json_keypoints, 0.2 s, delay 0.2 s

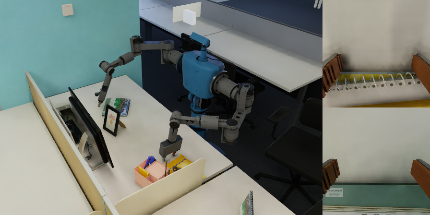R 570 -479 59, 31 -21 -93, -56 -83 0, 68. L 449 253 15, 0 -17 -99, -100 -1 0, 67. Camera 1211 1300 1269, -46 -68 -56, -83 56 0
{"right": {"points": [533.3, -453.5, 170.0, 595.0, -442.8, 58.7, 545.9, -515.3, 58.9]}, "left": {"points": [448.7, 273.9, 133.6, 404.9, 252.9, 15.5, 492.2, 253.9, 15.3]}}

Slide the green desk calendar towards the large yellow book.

{"right": {"points": [529.7, -451.8, 150.1, 590.8, -440.9, 38.4, 541.5, -513.8, 38.9]}, "left": {"points": [448.7, 273.9, 133.6, 404.6, 252.9, 15.5, 492.6, 253.9, 15.3]}}
